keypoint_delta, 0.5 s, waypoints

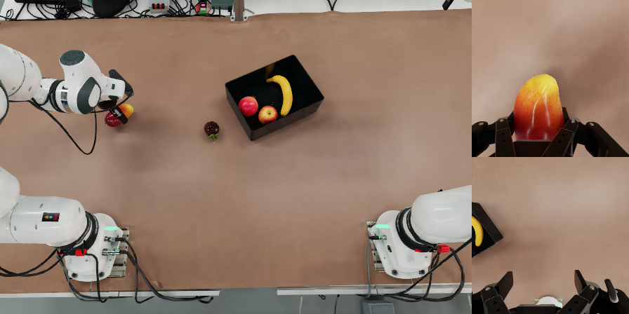R 593 574 627, 1 99 -11, 100 -1 -4, 89. L -481 1002 543, -1 100 0, 69 0 -72, 65. Camera 1034, -1 94 34, 100 1 0

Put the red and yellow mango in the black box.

R500500500504500500495500500 L545383498473500529529500470
